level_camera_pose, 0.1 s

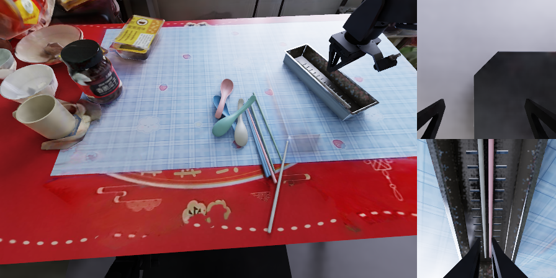R 350 354 438, -2 100 8, -91 1 -41, 13. L -247 805 -4, 0 94 35, 100 0 1, 99. Base. Camera 422, -1 86 50, 100 1 0
R588588360498600508409501459013 L438701249500594535600500501099 B500500500

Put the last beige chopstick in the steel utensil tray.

R584581358496600508409499458013 L438701249500593536600500501099
